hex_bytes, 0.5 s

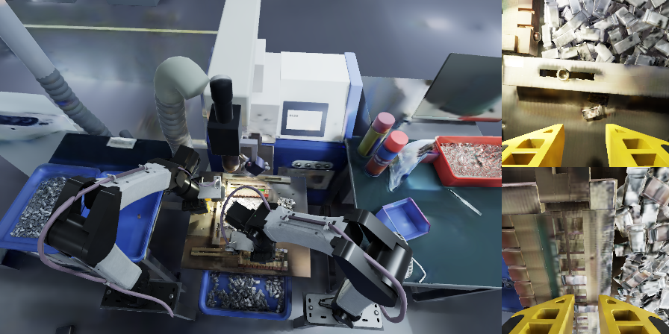R 43 801 221, 5 100 0, 9 0 100, 15. L -139 791 376, 40 91 4, 3 3 -100, 27. Camera 872, 1 84 55, 100 -1 0

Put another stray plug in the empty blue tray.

7FF8017EB8068167FFE337FB8077FD800800800B54
